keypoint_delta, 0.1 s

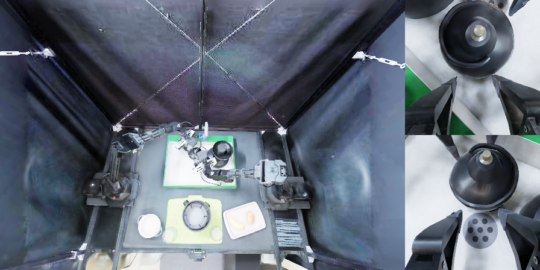R 4 1097 355, -38 69 61, 86 3 50, 45. L -53 1098 440, 36 89 -29, -65 1 -76, 44. Camera 1141, 2 90 44, 100 -3 0

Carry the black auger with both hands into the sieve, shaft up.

R499508509508503503501501498 L504505492494500494500502501
